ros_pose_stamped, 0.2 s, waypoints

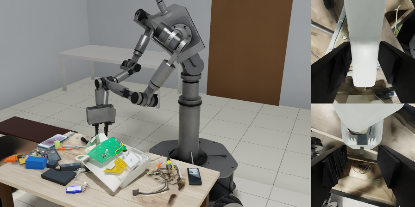R 572 31 20, 15 46 -87, 95 -31 0, 46. L 569 152 83, 0 -1 -100, -97 -24 0, 40. Base. Head 31 65. Camera 553 1881 885, -15 -93 -34, -99 16 0
right_pose: {position: {x: 0.5720, y: 0.0313, z: 0.0200}, orientation: {x: -0.783, y: -0.568, z: -0.205, w: 0.148}}
right_gripper: {position: 0.0459}
left_pose: {position: {x: 0.5689, y: 0.1516, z: 0.0826}, orientation: {x: 0.787, y: -0.617, z: 0.004, w: 0.006}}
left_gripper: {position: 0.0396}
base: {forward: 0.0000, left: 0.0000, turn_left: 0.000}
head: {pan: 0.536, tilt: 1.137}

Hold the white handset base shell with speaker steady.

right_pose: {position: {x: 0.5722, y: 0.0303, z: 0.0203}, orientation: {x: -0.784, y: -0.568, z: -0.204, w: 0.146}}
right_gripper: {position: 0.0416}
left_pose: {position: {x: 0.5886, y: 0.1483, z: 0.0776}, orientation: {x: 0.674, y: -0.739, z: 0.008, w: 0.009}}
left_gripper: {position: 0.0349}
base: {forward: -0.0002, left: 0.0000, turn_left: 0.000}
head: {pan: 0.535, tilt: 1.134}
